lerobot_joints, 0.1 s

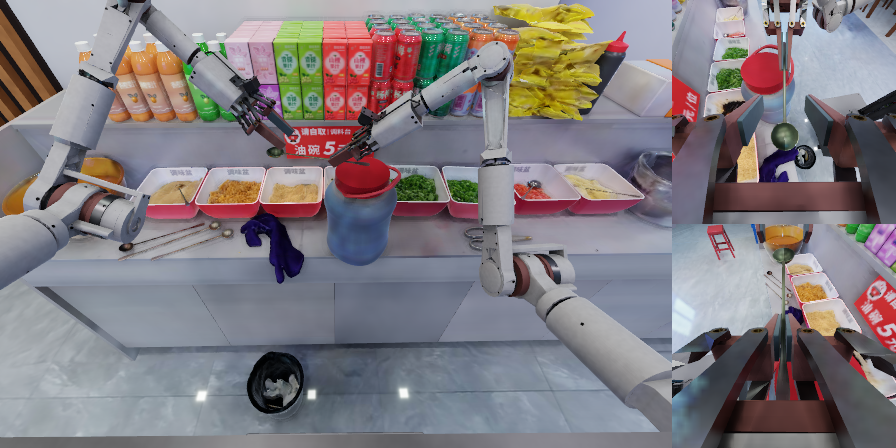R joints 162 -97 -89 -66 47 111 -44, 648 -7 1144, 15 74 -65, 98 -20 0, 5. L joints -160 -89 111 -63 -75 108 53, 672 105 1183, -15 -71 -68, -98 20 0, 48. Torso joints 528. Base. Head 0 46. Camera 115 -1 1485, 70 0 -71, -1 -100 0
{"right_j1.pos": 161.6, "right_j2.pos": -97.2, "right_j3.pos": -89.0, "right_j4.pos": -66.4, "right_j5.pos": 47.1, "right_j6.pos": 110.8, "right_j7.pos": -43.7, "right_grip.pos": 6, "left_j1.pos": -160.3, "left_j2.pos": -89.1, "left_j3.pos": 111.2, "left_j4.pos": -63.2, "left_j5.pos": -75.0, "left_j6.pos": 108.1, "left_j7.pos": 52.7, "left_grip.pos": 62, "t1.pos": 527.6, "forward.pos": 0.0, "left.pos": 0.0, "turn_left.pos": 0.0, "pan.pos": 0.0, "tilt.pos": 45.7}

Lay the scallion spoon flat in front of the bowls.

{"right_j1.pos": 161.6, "right_j2.pos": -97.2, "right_j3.pos": -89.0, "right_j4.pos": -66.4, "right_j5.pos": 47.1, "right_j6.pos": 110.8, "right_j7.pos": -43.7, "right_grip.pos": 0, "left_j1.pos": -160.2, "left_j2.pos": -89.4, "left_j3.pos": 111.3, "left_j4.pos": -63.5, "left_j5.pos": -74.7, "left_j6.pos": 107.9, "left_j7.pos": 52.7, "left_grip.pos": 36, "t1.pos": 527.6, "forward.pos": 0.0, "left.pos": 0.0, "turn_left.pos": 0.0, "pan.pos": 0.0, "tilt.pos": 45.6}
